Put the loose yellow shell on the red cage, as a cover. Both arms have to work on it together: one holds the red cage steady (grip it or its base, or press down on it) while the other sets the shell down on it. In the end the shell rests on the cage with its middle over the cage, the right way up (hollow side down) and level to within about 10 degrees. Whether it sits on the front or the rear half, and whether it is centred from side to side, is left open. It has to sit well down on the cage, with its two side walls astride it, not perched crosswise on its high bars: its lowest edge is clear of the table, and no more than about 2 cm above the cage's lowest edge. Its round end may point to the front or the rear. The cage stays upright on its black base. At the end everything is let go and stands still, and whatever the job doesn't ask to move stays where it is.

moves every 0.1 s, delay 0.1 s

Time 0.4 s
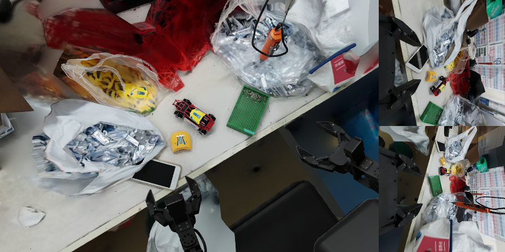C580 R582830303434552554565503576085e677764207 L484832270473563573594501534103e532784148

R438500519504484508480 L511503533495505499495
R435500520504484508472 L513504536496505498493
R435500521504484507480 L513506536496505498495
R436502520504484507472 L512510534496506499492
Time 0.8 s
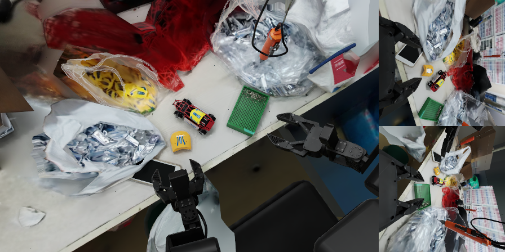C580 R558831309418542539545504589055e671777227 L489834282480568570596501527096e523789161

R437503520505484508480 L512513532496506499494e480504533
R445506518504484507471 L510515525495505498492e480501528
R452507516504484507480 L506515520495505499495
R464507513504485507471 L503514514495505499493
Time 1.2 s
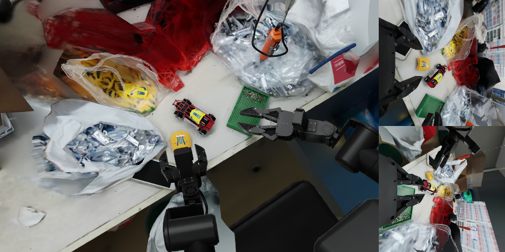C580 R536833315407532521523503597024e657787245 L493839293486573567598500520087e516790173

R471508510504485507480 L504513509495506498495
R484505507502491504489 L502507505497504499500
R494501506e494499512 L500502502
hold
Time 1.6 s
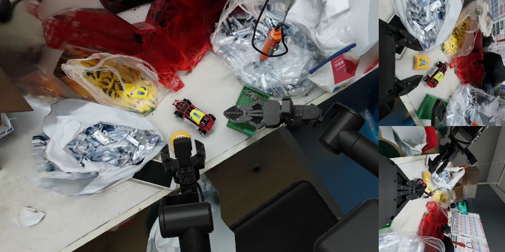C580 R526835319403524506507500600000e646789257 L494843297491576564599500514082e512790179

hold
hold
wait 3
L500508502
L499515505498500500500
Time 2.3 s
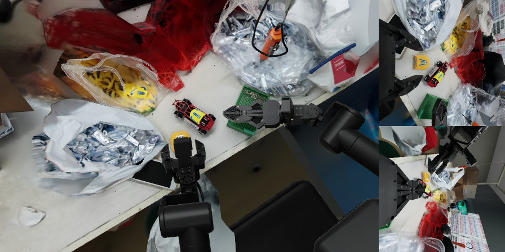C580 R526835319403524506506500600000e646788258 L494843297492577564599500514082e512790179

L499514504
L500509504499500500493
L500509503500500500493
L500509502500500500495
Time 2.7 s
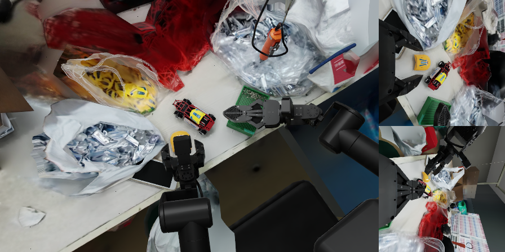C580 R526835319403524506506500600000e646788258 L494849297492578562599500513079e511790181

L501508502e494498501
L501506502e493498502
L498506501
L499507501
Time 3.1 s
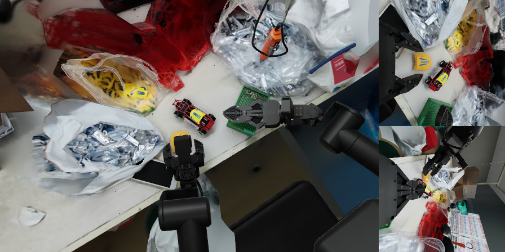C580 R526835319403524506506500600000e646788258 L495852298492579561599500513076e510789181

L499505500
L499502500499500500478
L499501500499500500478
L499500501500500500482
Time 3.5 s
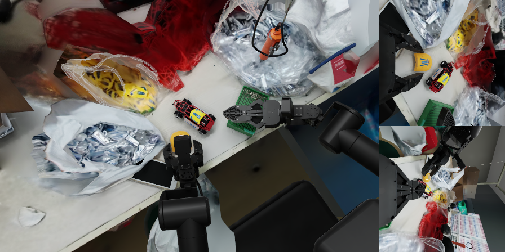C580 R526835319403524506506500600000e646788258 L494854298492579561599500513067e509789181

L501500501500500500493
L501500500500500500493
L501500500500500500493
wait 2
L500493501
L500487501
L499477503
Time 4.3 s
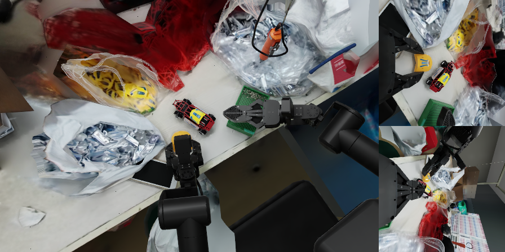C580 R526835319403524506506500600000e646788258 L495853297492579560599500513062e510789182

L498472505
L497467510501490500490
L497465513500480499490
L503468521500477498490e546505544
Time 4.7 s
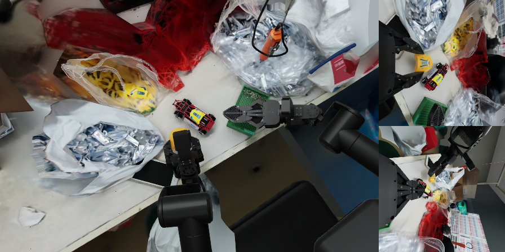C580 R526835319403524506506500600000e646788258 L494843299486580558597501522061e513790187

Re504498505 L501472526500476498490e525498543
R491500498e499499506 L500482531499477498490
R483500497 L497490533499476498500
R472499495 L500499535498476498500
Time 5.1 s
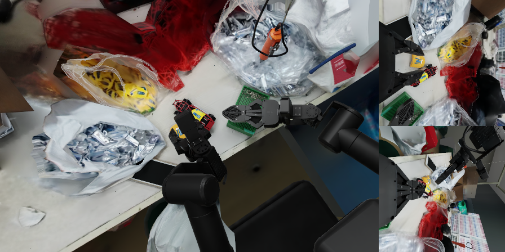C580 R524835318403524506506500600000e645788260 L494833311467581548582499558051e522789203

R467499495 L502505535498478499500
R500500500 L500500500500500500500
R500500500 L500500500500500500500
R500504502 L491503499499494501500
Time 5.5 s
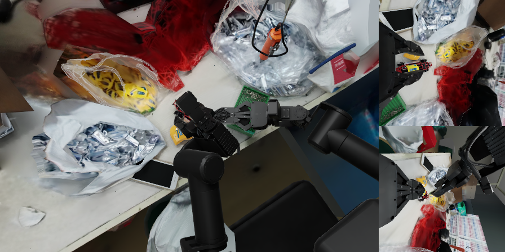C580 R520836318403525506507500600000e641789260 L492834316460582542572500569051e517786210

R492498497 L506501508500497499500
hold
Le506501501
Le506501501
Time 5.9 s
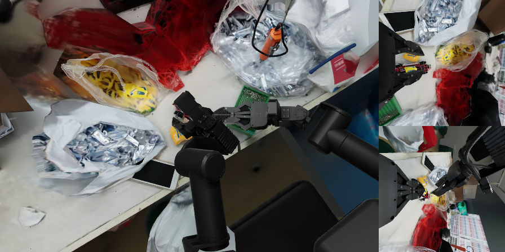C580 R517836318403524506506500600000e641789260 L494834318460582541571499571051e518786211

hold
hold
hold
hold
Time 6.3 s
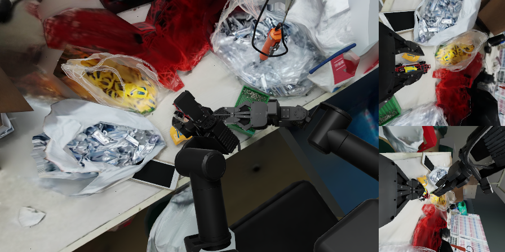C580 R517836318403524506506500600000e641789260 L494834318460582541571499571051e519787210

L499501489503508502525
L499503478505515504525
L496514467505517505519
L499521467505518505507e460497441
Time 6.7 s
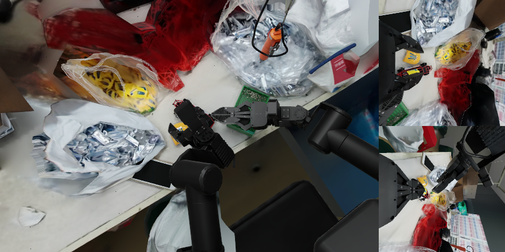C580 R517836318403524506506500600000e641789261 L494835313464578551580497560071e513788201

L498524473504518506500e461491450
L499522481504518506500
L501512490503510503500
L500506494500503502500
